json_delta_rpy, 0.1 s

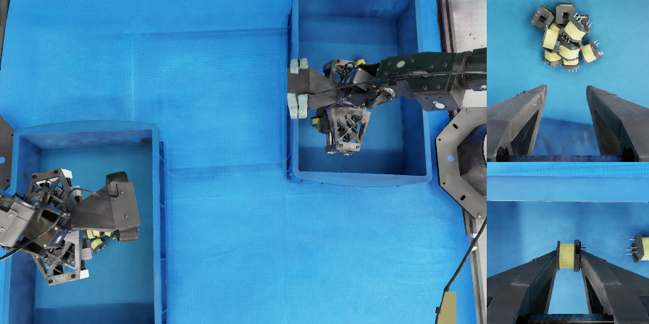R 75 -159 43, 0 28 -96, 100 -1 0, 15. L -122 231 106, 3 -2 -100, -97 -23 -2, 30. Camera -163 9 802, 21 -4 -98, 0 -100 4

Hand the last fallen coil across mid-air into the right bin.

{"right": {"position": {"x": -0.1, "y": 0.3, "z": -1.8}, "grip": 0.00}, "left": {"position": {"x": -1.3, "y": 2.2, "z": -2.9}, "rotation": {"roll": 0.1, "pitch": 0.4, "yaw": 0.0}, "grip": 0.50}}
